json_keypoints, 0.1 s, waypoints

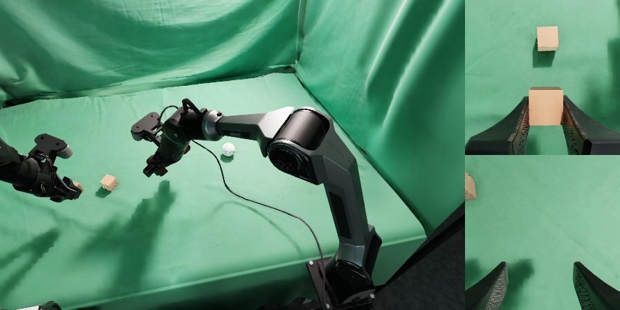R 352 59 72, 34 29 -90, 67 -74 1, 63. L 289 281 99, 31 -25 -92, -60 -80 2, 29. Camera -160 -19 664, 64 -13 -76, -21 -98 0
{"right": {"points": [312.0, 23.9, 178.9, 324.4, 89.7, 71.1, 380.1, 28.7, 71.9]}, "left": {"points": [252.8, 310.7, 209.0, 275.0, 261.1, 99.3, 303.9, 300.1, 98.3]}}

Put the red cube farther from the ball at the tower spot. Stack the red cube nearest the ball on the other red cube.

{"right": {"points": [319.0, -27.4, 187.9, 337.9, 38.6, 81.0, 388.1, -28.2, 81.3]}, "left": {"points": [265.2, 293.5, 198.7, 291.5, 250.4, 88.1, 314.1, 281.6, 88.0]}}
